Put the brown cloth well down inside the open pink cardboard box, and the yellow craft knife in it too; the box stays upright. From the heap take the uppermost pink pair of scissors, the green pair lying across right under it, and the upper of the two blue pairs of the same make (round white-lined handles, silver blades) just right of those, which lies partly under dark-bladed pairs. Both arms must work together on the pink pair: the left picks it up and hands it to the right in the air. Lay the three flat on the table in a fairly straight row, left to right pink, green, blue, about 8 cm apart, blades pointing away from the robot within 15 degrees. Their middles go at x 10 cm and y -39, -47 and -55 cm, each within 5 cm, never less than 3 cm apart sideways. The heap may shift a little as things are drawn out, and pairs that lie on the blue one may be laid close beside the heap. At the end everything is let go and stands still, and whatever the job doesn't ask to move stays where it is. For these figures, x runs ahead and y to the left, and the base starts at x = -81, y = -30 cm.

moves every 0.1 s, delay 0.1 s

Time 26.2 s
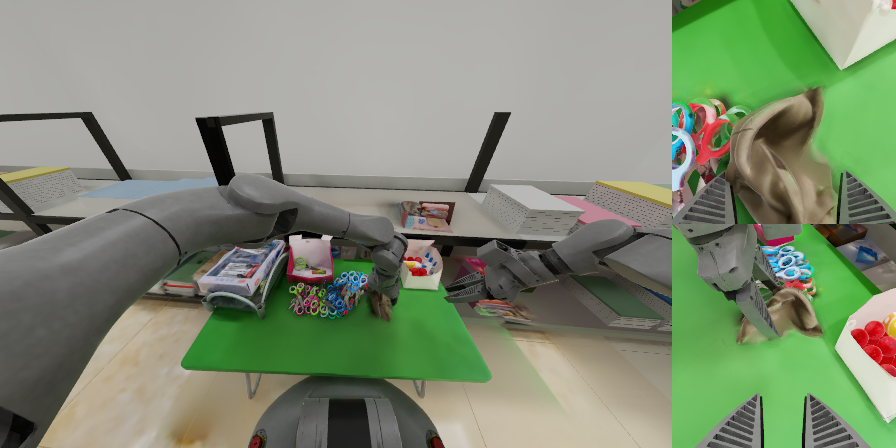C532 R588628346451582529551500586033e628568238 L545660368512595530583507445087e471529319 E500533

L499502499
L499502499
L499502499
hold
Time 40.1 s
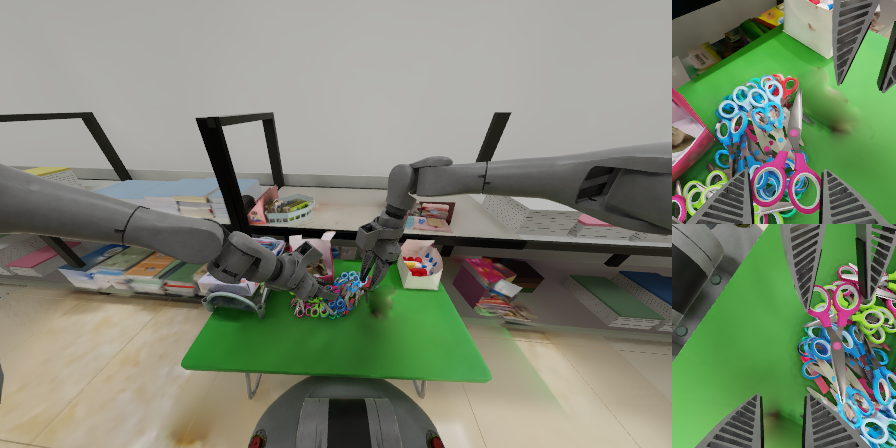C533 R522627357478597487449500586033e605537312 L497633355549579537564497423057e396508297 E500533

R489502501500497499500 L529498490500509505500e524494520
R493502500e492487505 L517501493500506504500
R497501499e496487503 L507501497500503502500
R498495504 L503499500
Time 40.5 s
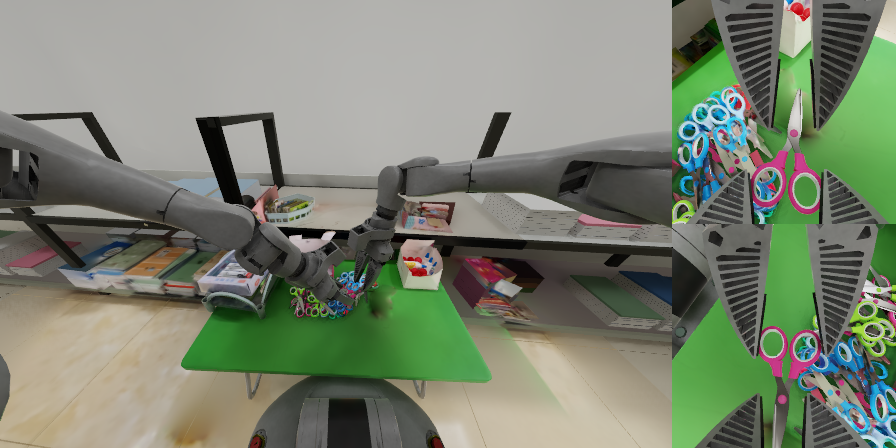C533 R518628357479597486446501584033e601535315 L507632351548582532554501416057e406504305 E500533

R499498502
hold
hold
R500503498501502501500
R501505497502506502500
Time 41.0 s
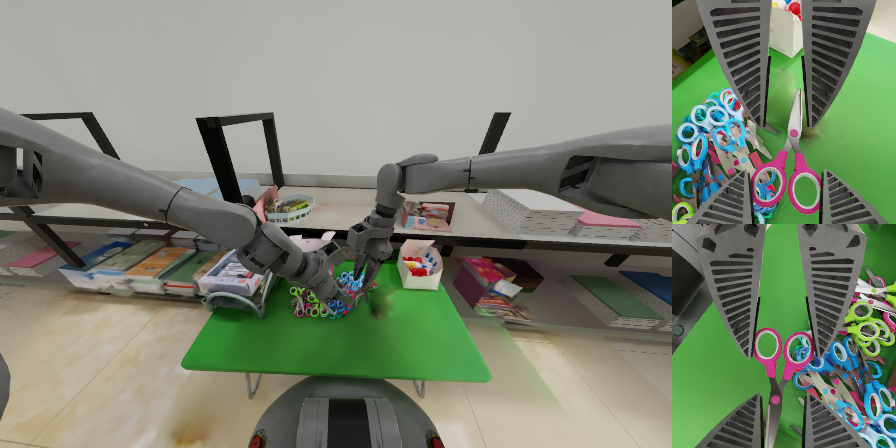C533 R517628358479597487447500584033e601534315 L508632351548582532554501416057e406504306 E500533

R503511494503510502500
R504515493504511501500e515499489
R502515493502507500500e508500494
R500511498
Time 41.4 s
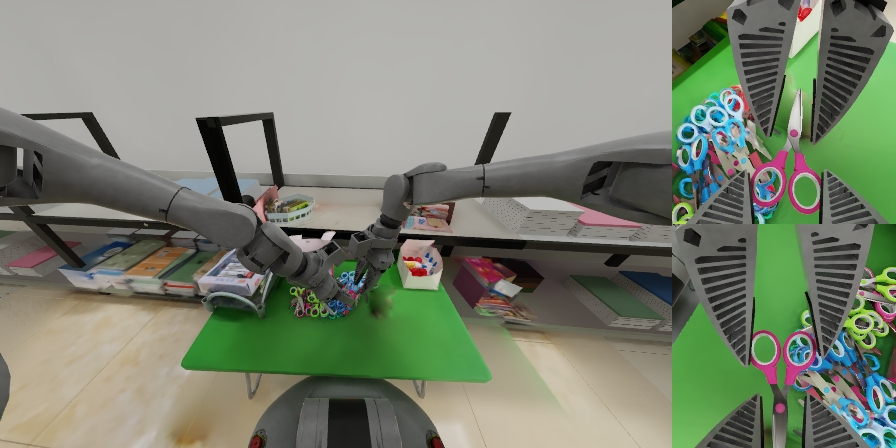C533 R517632356475597494457495590033e605534312 L508632351548582532554501416057e407504306 E500533

R499509500
R499508498
R500505499
R501503500
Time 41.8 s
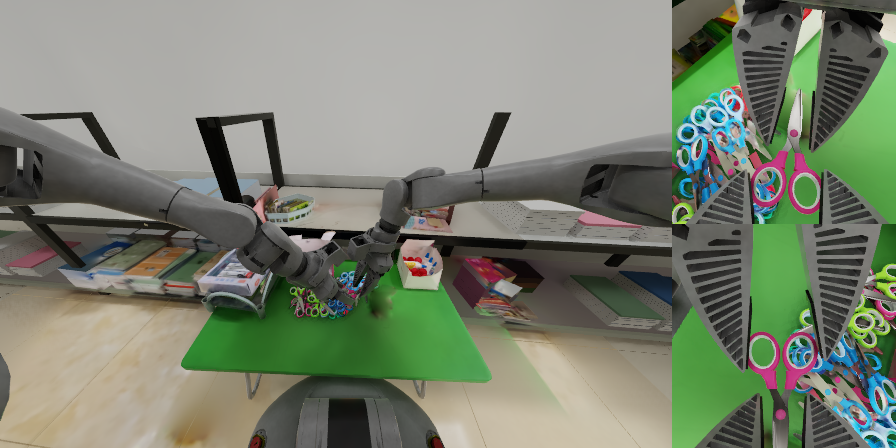C533 R517634356475597495458494590033e605535312 L508632351548582532554501416057e407504306 E500533

R502502500
R502502500
R502502500
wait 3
R500500500500500500467
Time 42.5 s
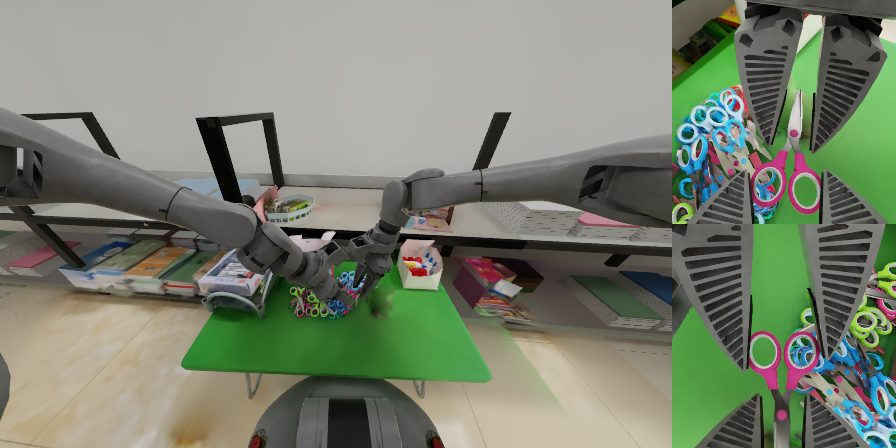C533 R517635356475597495458494591033e605535312 L508632351548582532554501416057e407504306 E500533

R500500500500500500467
R500500501500500500485
R500500501500500500485
R500500500500500500485
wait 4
L500500500500500500528
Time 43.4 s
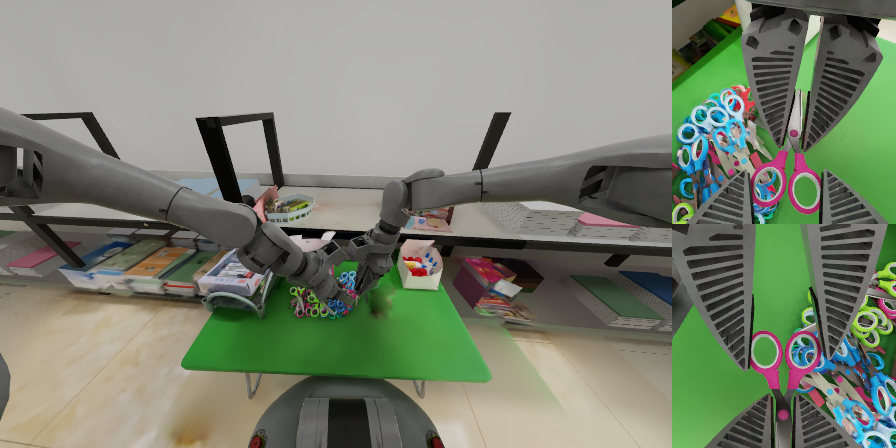C533 R517635356475597494458494590016e605535312 L508632351548582532554501416057e407504306 E500533

L500500500500500500528
L500501500500500500518
hold
hold
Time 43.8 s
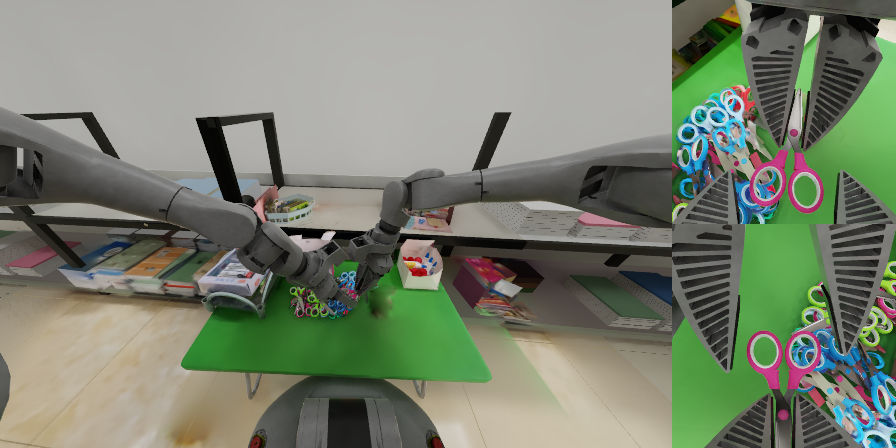C533 R517635356476597495458494591016e605535312 L508632351548582532554501416082e406504305 E500533

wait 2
L497496499
L495491497
R506500503 L488481494
R513500506 L483473491
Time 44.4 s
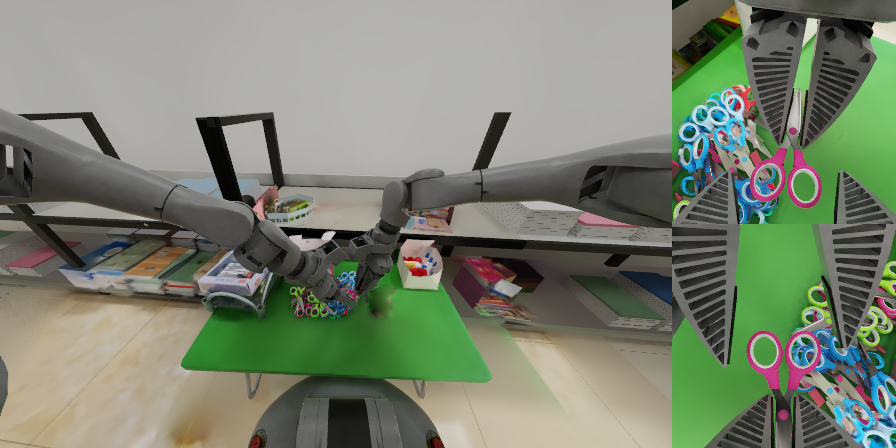C533 R517635356476597495458494591016e606535311 L506630350548582531554501416082e404503303 E500533

R523504508500493500490 L469475491499498502500
R529507508501487499490 L458481491498497504500
R529513505501477498490 L446488492496496506500e468503458
R527517501501469497490 L440492494495495507500e469509457
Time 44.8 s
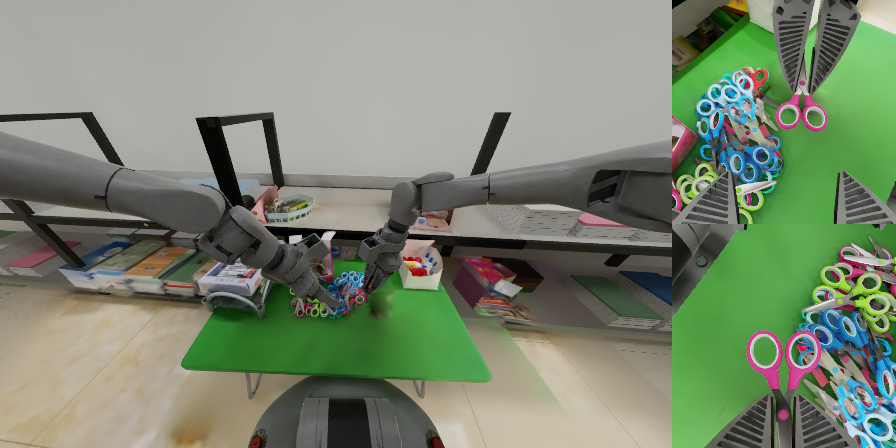C533 R527638359478597493446494584016e608536310 L493623345543585529555500417082e395499290 E500533

R525520498501466497490 L436495493495495507500
R525520497501466497490 L436495494495495507500
R525520497501466497490e486502510 L437494495495495507500
R525521497501466497490e484501511 L437495495495495508500
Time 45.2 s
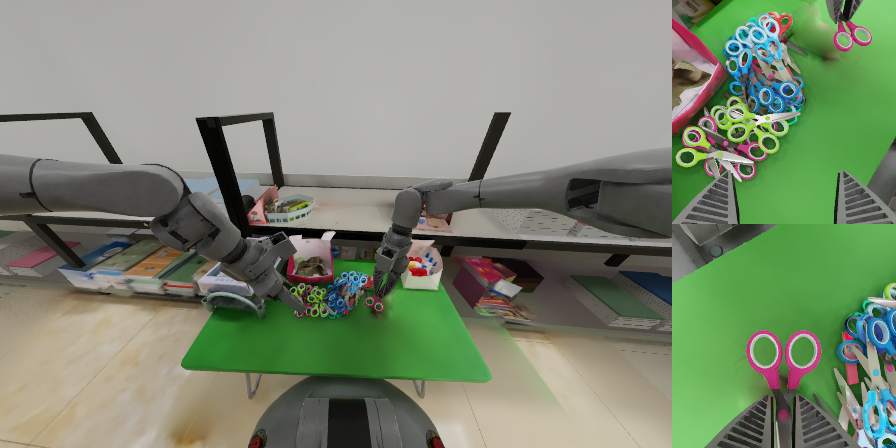C533 R538646359487598487414496550016e605540312 L467623340532592523560499420082e385504275 E500533

R523517501502466498490 L444496495496495507500
R523517500501466497490 L451496495496495505500
R520523496500472497490 L468497497497497503500
R513525497500478499490 L480498499499498502500e499499491
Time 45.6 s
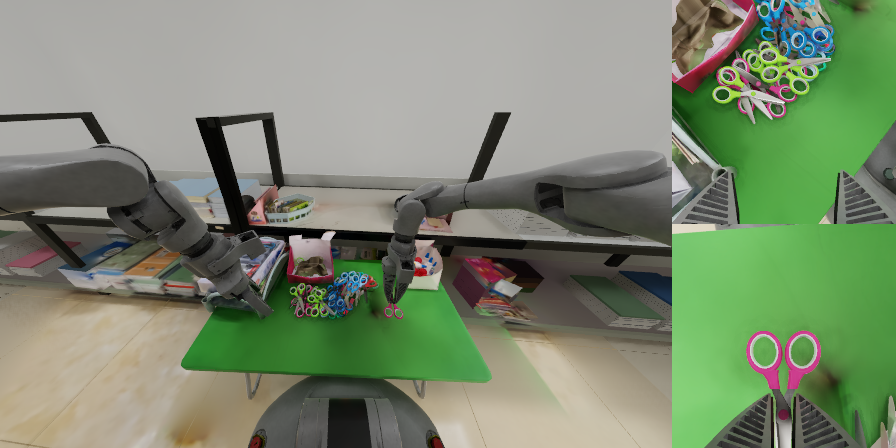C533 R549654359499599486400500505016e599542315 L446622337523596519564500423082e380509265 E500533

R504527497500489500490 L491499499e501493495
R498528497499497501490 L497491509
R496520498 L500494508
R497512499 L500498503
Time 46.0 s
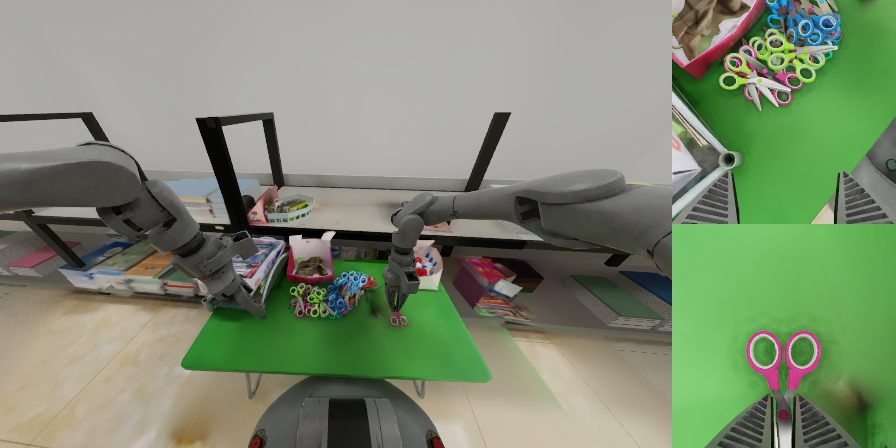C533 R552664358502599486400501491016e595548316 L443622336521596518565500424082e380508263 E500533

R496504500 L500499502e503491501
R496500500 Le503491501
R497499501 L500496505
R497499501
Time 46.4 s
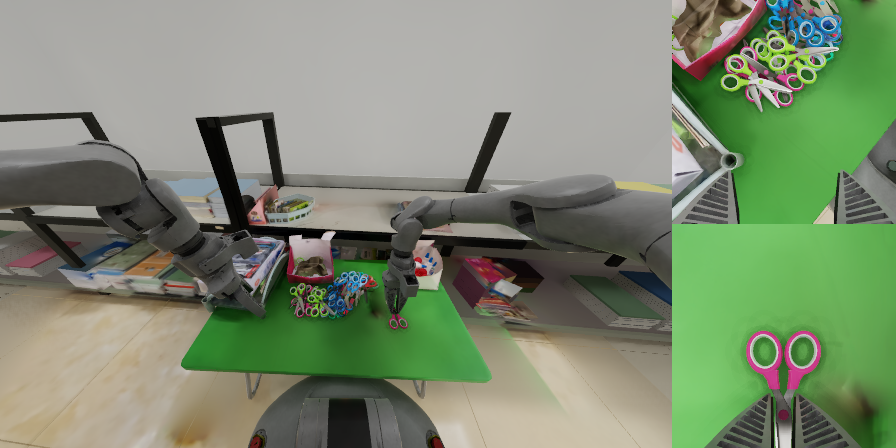C533 R552666358502599486400501491016e594550316 L443621337521596519565501424082e381506264 E500533

R497499501 L500502497
R497499501 L500501498
R498499500
hold
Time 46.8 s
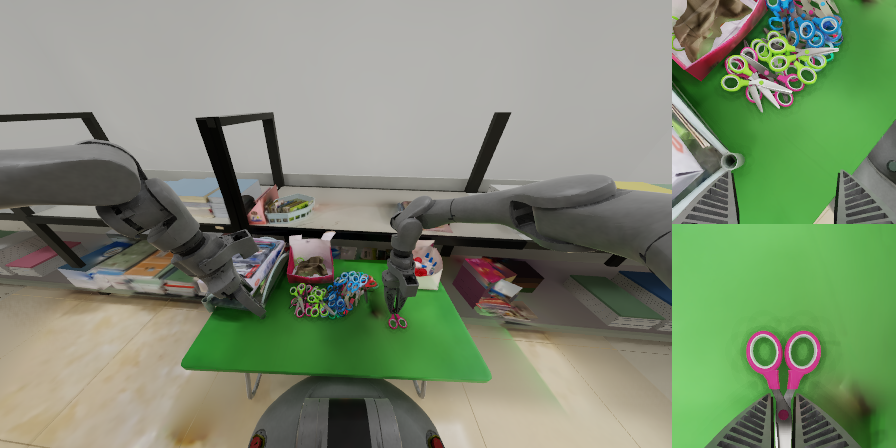C533 R551666358501599486400500491016e594550316 L443622337521596518565500424082e381506264 E500533

hold
hold
hold
R500499500500500500514
R500498500500500500509
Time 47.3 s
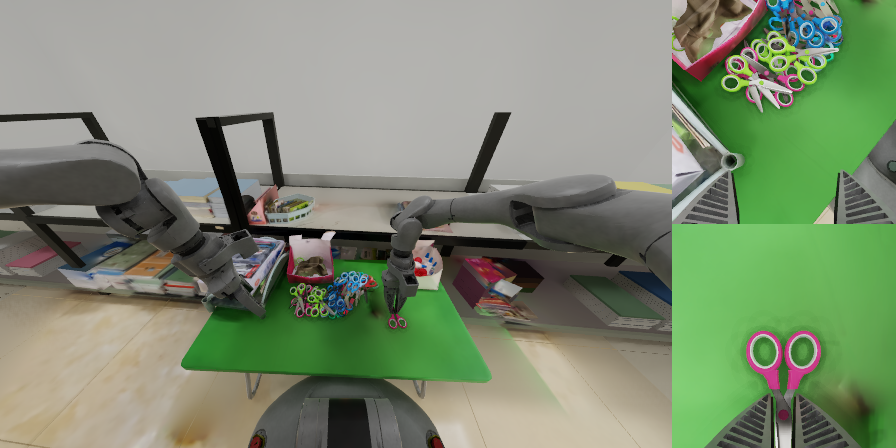C533 R551666358501599486400500491016e594549316 L443622337521596518565500424082e381506264 E500533

R499483500500500500508
R499468501500501500500
R491466502501512500500
R485472502501522500500
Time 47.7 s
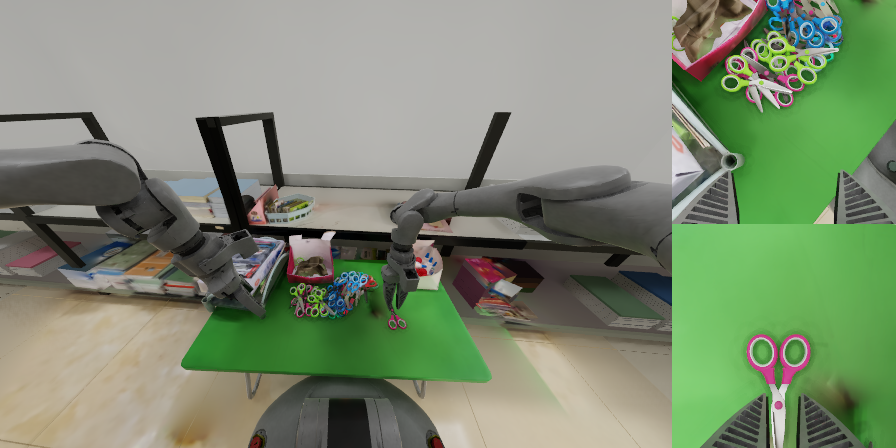C533 R549659358500599486400499494024e596546316 L443622337521596518565500424082e381506264 E500533

R480478503500529500500
R478481503500532500500
R477482502500533500500
R476482501499533500500e505478498
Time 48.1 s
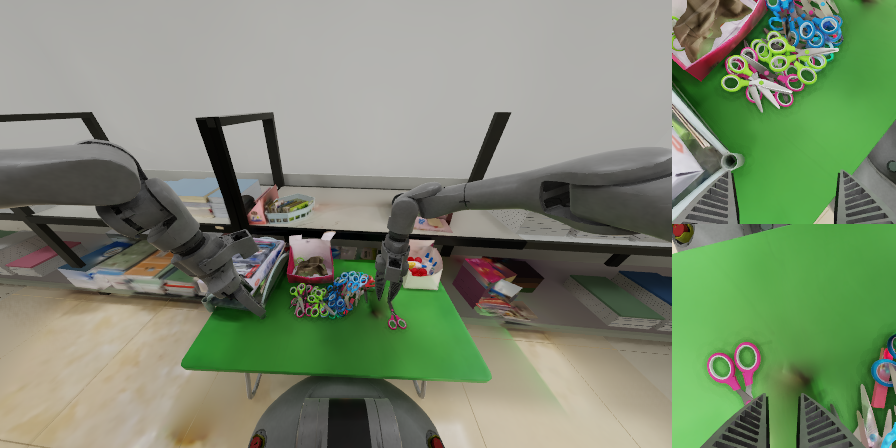C533 R539650359493599487406498533024e600539315 L443622337521596518565500424082e381506264 E500533

R474484502499534500500e501478501
R472484505500535500500
R470489503500537500500
R467492503500538500500
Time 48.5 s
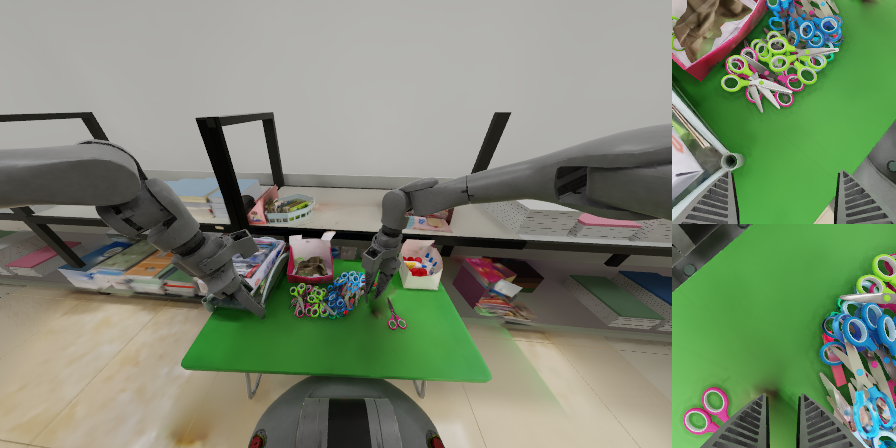C533 R528644359487599490433498574024e601534315 L443622337521596518565500424082e381506264 E500533

R465497502500540500500
R464502500499541500500
R464509497498542499500
R463513496497543499500
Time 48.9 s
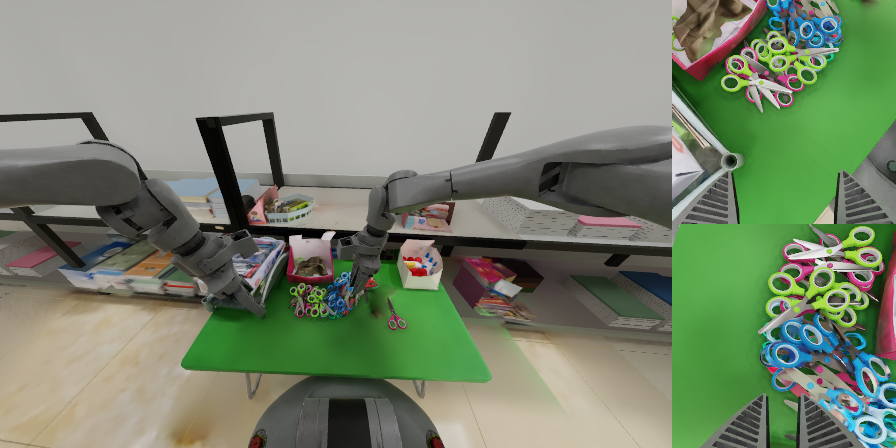C533 R511640363481598501485496599024e594536318 L443622337521596518565500424082e381506264 E500533

R463517493497544499500e448564507
R464521490496544499500e445558502
R463519490496544500500e453537501
R458514493496548500500e458521502
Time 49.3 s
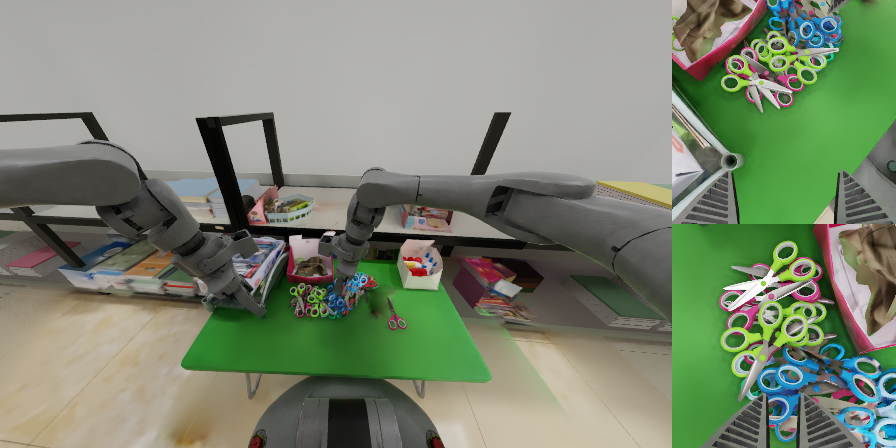C533 R498644364481598509531497595024e580551322 L443622337521596518565500424082e381506264 E500533

R464508495496543499500e465509503
R473506497496539498500e471501504
R489506497497529496500e480499503
R498502500499516496500e488498502
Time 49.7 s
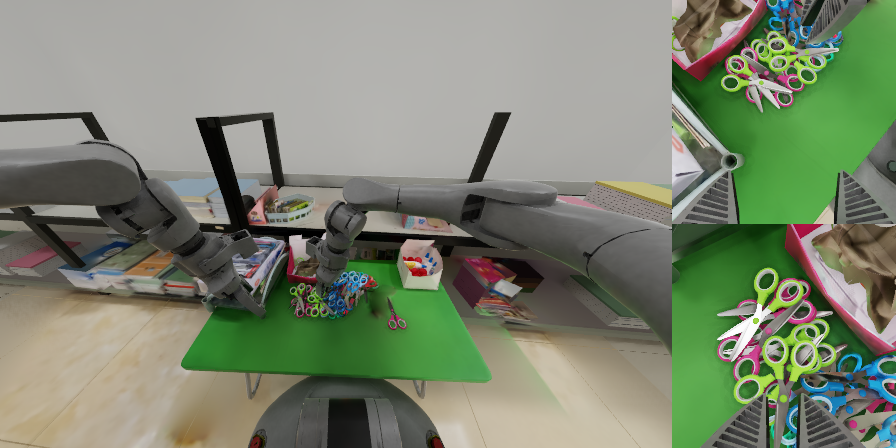C533 R487646362483598513563501577024e572554322 L443622337521596518565500424082e381506264 E500533

R501500502500504498500
hold
R501501498
R501501497
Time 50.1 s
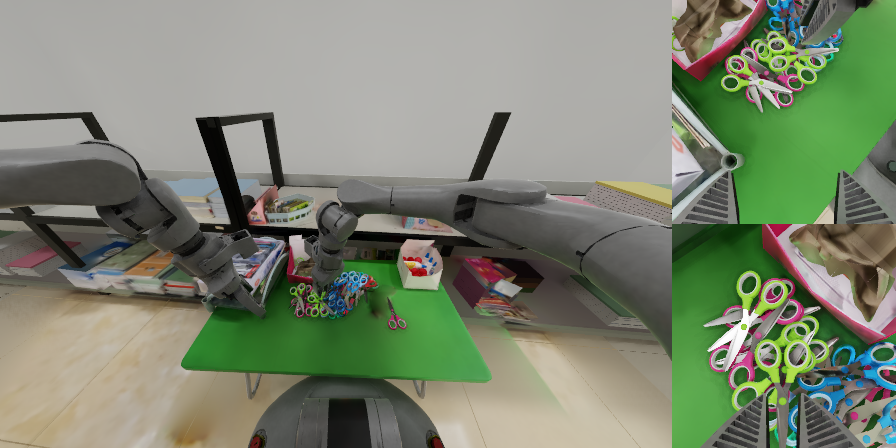C533 R486646363486598514570499571024e569554322 L443622337521596518565500424082e381506264 E500533

R502501497
R502501499
hold
hold
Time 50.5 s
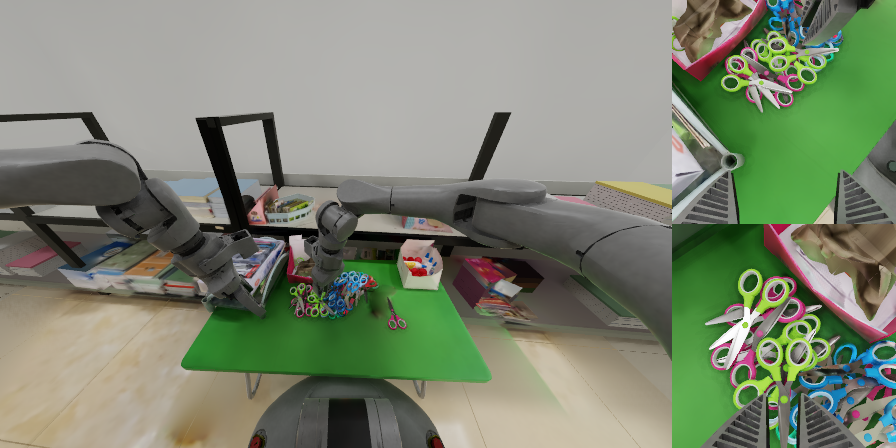C533 R486646363486598514570500571024e569554322 L443622337521596518565500424082e381506264 E500533

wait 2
R500504499
R500508499
R501517499
R502525499e502500500
R502528497e501500500
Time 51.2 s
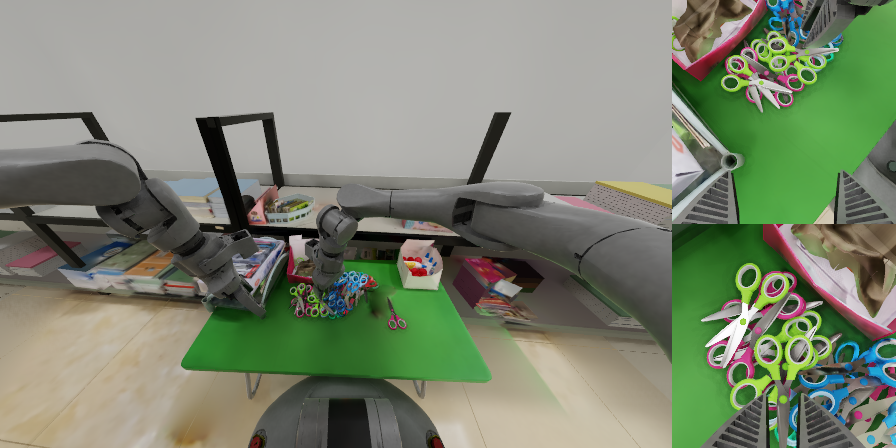C533 R487651362487598513570500572024e569555322 L443622337521596518565500424082e381506264 E500533

R499520504
R498516503
R498515501
R498511501
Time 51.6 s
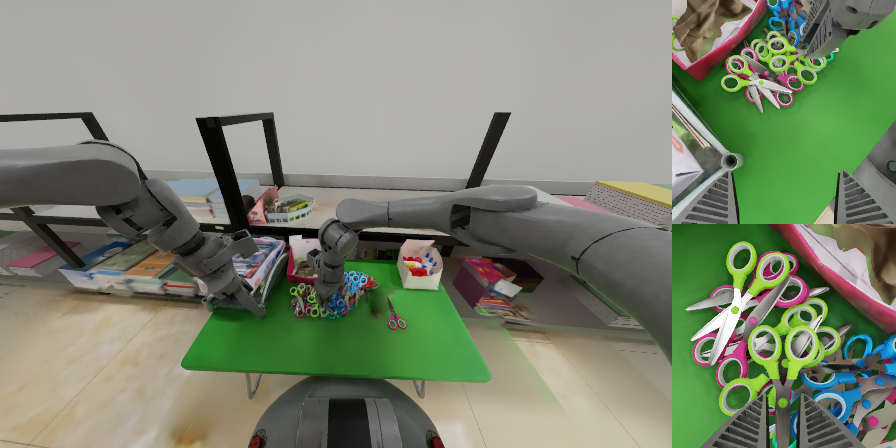C533 R487659362487598514570500572024e569556322 L443622337521596518565500424082e381506264 E500533

R498508501
R499505501
R500503501e498497501
R501503500e499497501
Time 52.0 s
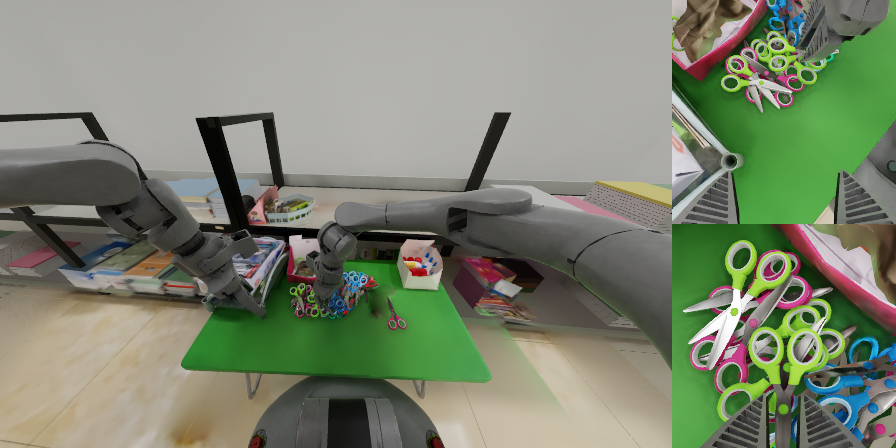C533 R487661362486598514570500571024e568557321 L443622337521596518565500424082e381506264 E500533

R502502500
R502502500
R502502500
R502502500
R502502500
R502502500500500499477
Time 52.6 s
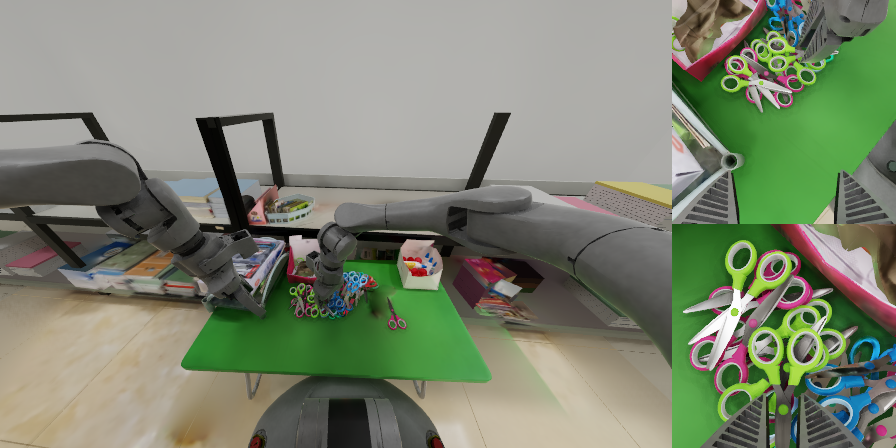C533 R486661362486598514570500572024e568556322 L443622337521596518565500424082e381506264 E500533

R502502500499500499476
R501502500500500500489
R501501500500500500489
R501501500500500500489
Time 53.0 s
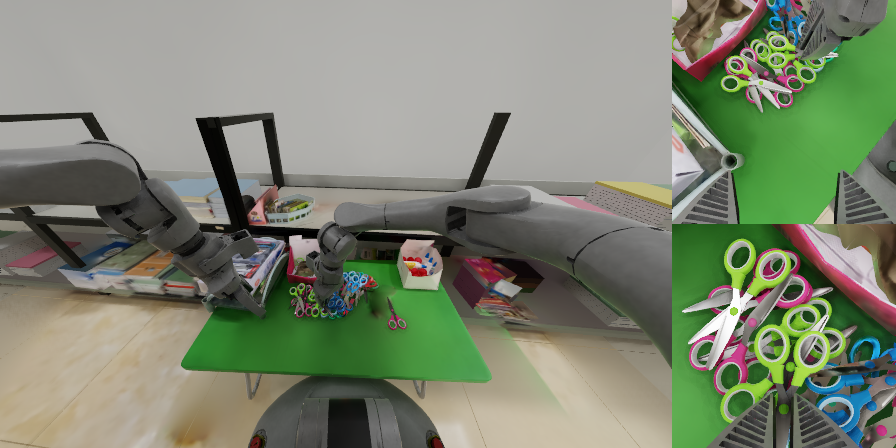C533 R487661362486598513570500571012e568556322 L443622337521596518565500424082e381506264 E500533

R501497500
R501493500
R504481499
R506471499
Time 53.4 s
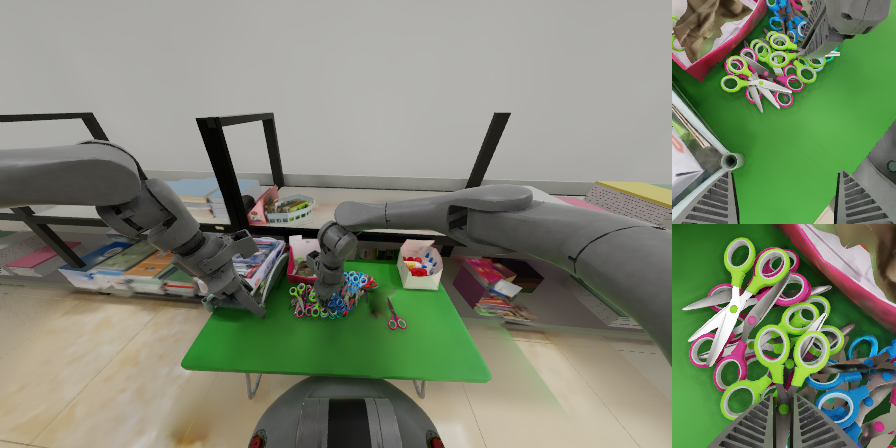C533 R488660362487598513570500572012e569555322 L443622337521596518565500424082e381506264 E500533

R509463500
R511461499
R509469501e514472503
R505478502e509474503
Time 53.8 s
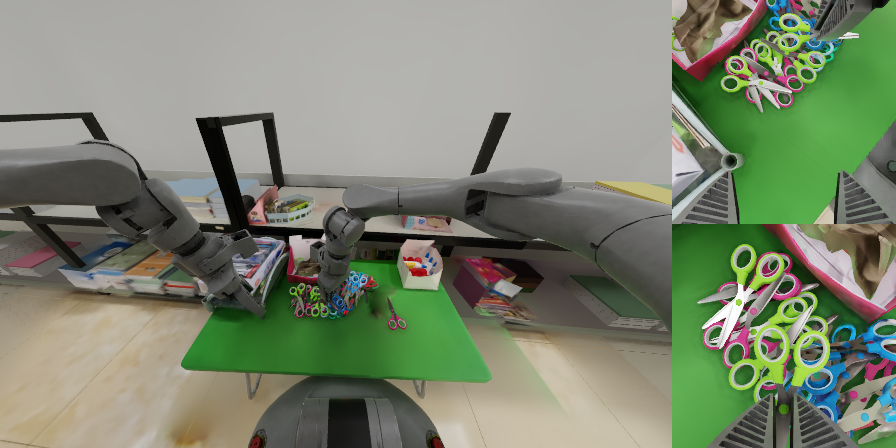C533 R492648360487598512570500572012e574548323 L443622337521596518565500424082e381506264 E500533

R501487503
R498494503
R498498501
R498499500
